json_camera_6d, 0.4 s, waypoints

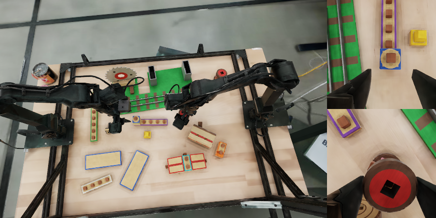R 94 21 857, -10 29 95, 50 -81 30, 52. L -152 30 832, 50 32 81, -1 93 -36, 44. Camera 890, -2 -36 -93
{"right": {"position": [0.094, 0.021, 0.857], "rotation": [-0.860, -0.506, 0.065, 0.501, -0.813, 0.298], "gripper": 0.052}, "left": {"position": [-0.152, 0.030, 0.832], "rotation": [0.866, -0.176, -0.468, -0.006, 0.932, -0.362], "gripper": 0.044}}

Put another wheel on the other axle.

{"right": {"position": [0.097, 0.024, 0.857], "rotation": [-0.860, -0.507, 0.061, 0.501, -0.814, 0.295], "gripper": 0.011}, "left": {"position": [-0.152, 0.030, 0.832], "rotation": [0.866, -0.178, -0.468, -0.005, 0.932, -0.362], "gripper": 0.045}}
